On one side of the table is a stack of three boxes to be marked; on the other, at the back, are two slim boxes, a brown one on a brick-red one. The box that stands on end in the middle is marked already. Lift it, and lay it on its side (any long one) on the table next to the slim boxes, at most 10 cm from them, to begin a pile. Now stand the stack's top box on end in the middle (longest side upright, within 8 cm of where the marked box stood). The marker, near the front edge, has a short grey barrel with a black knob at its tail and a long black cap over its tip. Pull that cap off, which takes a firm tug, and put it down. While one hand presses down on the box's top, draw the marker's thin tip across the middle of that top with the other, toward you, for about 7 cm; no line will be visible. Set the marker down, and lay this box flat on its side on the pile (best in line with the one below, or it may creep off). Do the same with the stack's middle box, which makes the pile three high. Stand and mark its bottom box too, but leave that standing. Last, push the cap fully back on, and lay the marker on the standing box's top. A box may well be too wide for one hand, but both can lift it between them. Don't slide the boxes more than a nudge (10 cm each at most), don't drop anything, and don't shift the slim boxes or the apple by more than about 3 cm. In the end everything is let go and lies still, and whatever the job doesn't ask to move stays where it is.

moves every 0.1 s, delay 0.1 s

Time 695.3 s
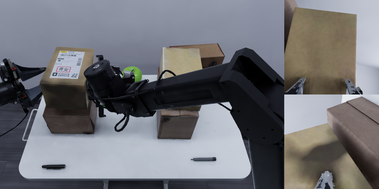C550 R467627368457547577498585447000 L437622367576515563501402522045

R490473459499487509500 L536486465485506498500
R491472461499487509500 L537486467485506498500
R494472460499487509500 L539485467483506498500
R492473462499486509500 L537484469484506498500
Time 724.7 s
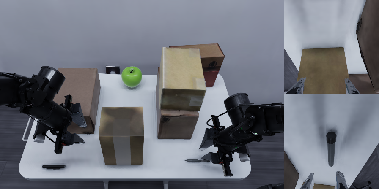C550 R547663329461591516503519402027 L462651337545589507498493600045

R481487514523501501492
R478487516523502501492
R476487518523502501489
R475487519524502502493
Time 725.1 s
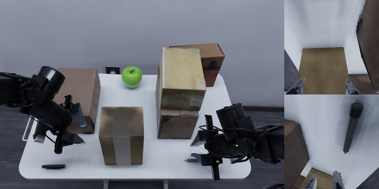C550 R537660332458581541505547412016 L462651337545589507498493600045

R474486519524501502491
R474484519525501503494
R475482518524502503495
R478481516522502504500
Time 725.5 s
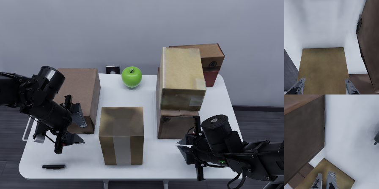C550 R529658334456569557506566425006 L462651337545589507498493600045

R483483514518503504500
R486485512515503503496
R488486510513502503500
R490487509511502503500
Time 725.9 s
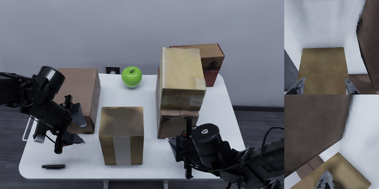C550 R523655337454558568504577437000 L462651337545589507498493600045

R491488508510502502500
R492489507509502501500
R494490506508502501500
R494489507508501502500
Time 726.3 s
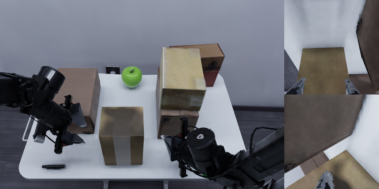C550 R520654337454552572504582443000 L462651337545589507498493600045

R494489507508501502500
R495490506507501502500
R497492505505501502500
R499493504503502501500
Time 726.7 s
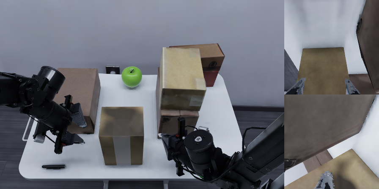C550 R518652338453548574503585447000 L462651337546589507498493600045

R500494504503502501500
R500495504502502501500
R500495504
R500494503
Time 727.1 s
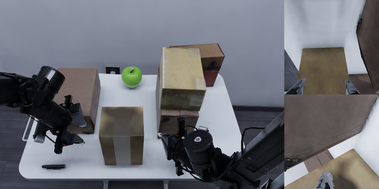C550 R518652338453548574503585447000 L462651337545589507498493600045

R500495503
R500495503
R501496503
R501496503
R500495504
R500495504
R501495504
R501496503
R500496503
R501496503
R501495503
R501495503
R501496503
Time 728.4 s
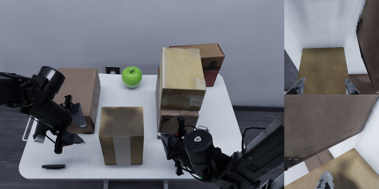C550 R518652338453548574503585447000 L462651337546589507498493600045

R501496503
R501496504
R501496504
R500495503
R500495503
R501495504
R495495504502501501500 L505500500
R489495503 L511500500
R479496503 L521500501
R473497503502503501500 L527499503
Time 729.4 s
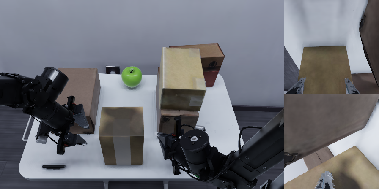C550 R513652338453548574504585448000 L465652336546589505500494600045

R475496504502503501500 L526499504
R480496504502503501500 L522499504
R485496501501500503500 L517497502500499499500
R487495498500497504500 L514494501500500496500
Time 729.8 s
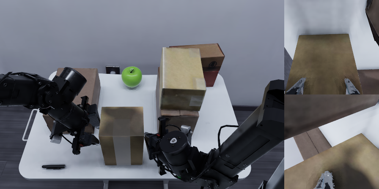C550 R505652338453547574504585448000 L474652336546589505500494600045

R485493496499495506500 L513491500499502493500
R481491494499492507500 L517489498499503490500
R478490492498490508500 L520487496499504489500
R475489490498489509500 L522486496499505488500
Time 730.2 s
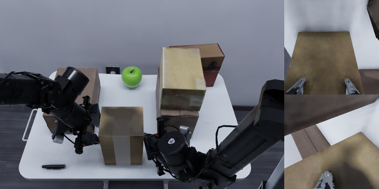C550 R505652338453548574504585448000 L474652336546589505499495600045

R475485491499489509500 L522482496499505487500
R476481491499490509500 L523479496499505487500
R476474491499490509500 L523471496499505487500
R476466493500491509500 L523464498500505487500
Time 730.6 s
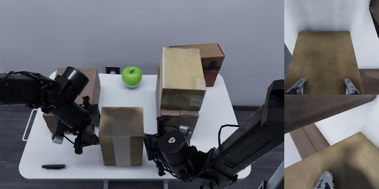C550 R505650337452549573505584446000 L474649336546589504499496600045

R476468493500491509500 L522466498500505488500
R476472493500491509500 L522471497500505488500
R476478493500491509500 L523477497500505487500
R477481493501491510500 L523481498500505487500
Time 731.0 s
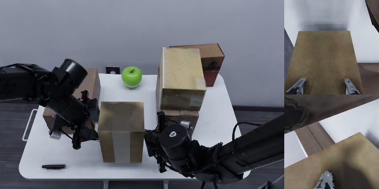C550 R505646337452549573505584446000 L474645336546589504499496600045

R476483493501491510500 L523482498500505487500
R476482493501491510500 L523483498500505488500
R476482493501491510500 L523483498500505488500
R476482493501491510500 L523483498501505487500
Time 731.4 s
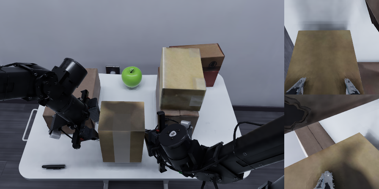C550 R505646337452550573505584446000 L474645336546589504499496600045

R476482494501491510500 L523484498501505487500
R476482494501491510500 L523484498501505487500
R477478495501491510500 L523480499502505487500
R477474496501491510500 L523475501504505487500
R478463499501491510500 L523465504508505486500
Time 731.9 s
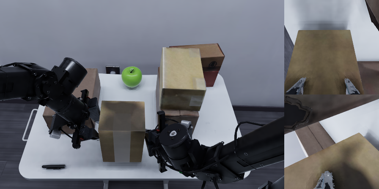C550 R505644338452550573505584446000 L475642336547588506499494600045

R478454502501491510500 L523456506512506485500
R477442505501490510500 L521444509517507485500
R476436505501489510500 L520436510520508485500
R475431505501489509500 L519431511522509485500
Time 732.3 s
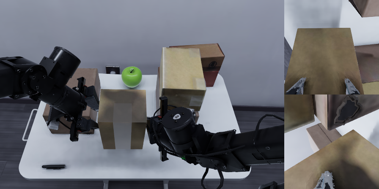C550 R505630342453548574503585447000 L475629341551583521498477597045

R474431505500488509500 L518431510523511485500
R475433504500487509500 L519432510523512485500
R476434504500487509500 L520433510523513486500
R479437504501487509500 L523436510524513486500
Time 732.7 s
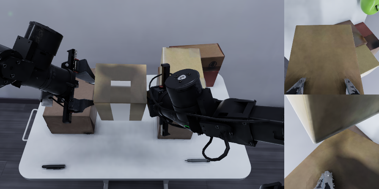C550 R504610349453549574503584446000 L474610347557573539500452588045

R481440505501486509500 L526439510525514486500
R486445505501486509500 L531444509525515487500
R489449505501486509500 L534447509525515488500
R494456505502486509500 L540453508526516488500
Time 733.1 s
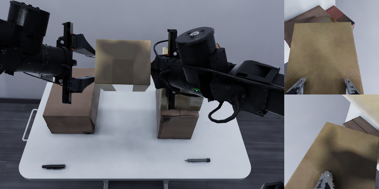C550 R508595355452549573503584445000 L478595354563557553502431572045

R498461506503486509500 L543459508526516489500
R503468505503486509500 L548467507526516490500
R506472504503485509500 L551473506526515490500
R494477498503485509500 L540478499519513492500
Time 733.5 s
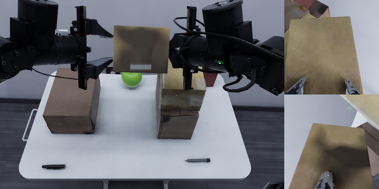C550 R519589363452549573501583445000 L489589362569539561504414551045

R494481497504485509500 L540482497518513492500
R501484499505484509500 L546486498520514493500
R499485498505484509500 L545486497519514493500
R498488498505484509500 L543490495519514493500
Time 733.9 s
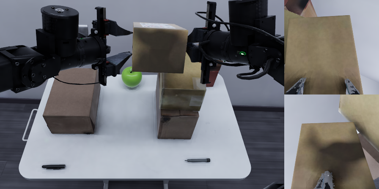C550 R528590367451549572500583444000 L498591367573528563505407536045

R501490499506484509500 L546493494520514493500
R501492498506484508500 L546494492519514493500
R500494498507484508500 L545496491521514494500
R499494498508484509500 L543498490522514494500
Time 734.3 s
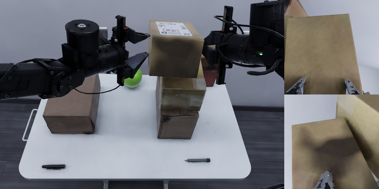C550 R539594370450548572499583444000 L509596372576515563504402518045

R495494497507485508500 L539497487520514494500
R488494495507485508500 L532497484518514495500
R484496494507485507500 L527499482518514496500
R480493493506485507500 L523495479514514497500
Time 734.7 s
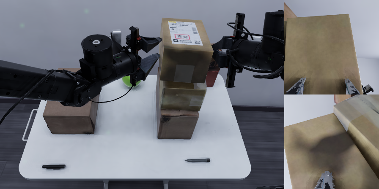C550 R545599372449546573497584445000 L515601375578503562503400500045

R477493492505485506500 L520496477509514497500
R476493491505485506500 L519498476506514498500
R475495491504485506500 L518499476504514498500
R475495491504486507500 L518499477503513498500
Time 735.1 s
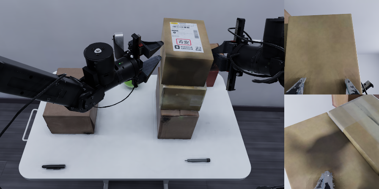C550 R546602372448545573498584446000 L516603375579500562503400495045

R475493491504486507500 L518498477503513498500
R475495490503486506500 L518500477502513499500
R476497489501486506500 L518502476502513499500
R476500488500486506500 L518505476501513500500
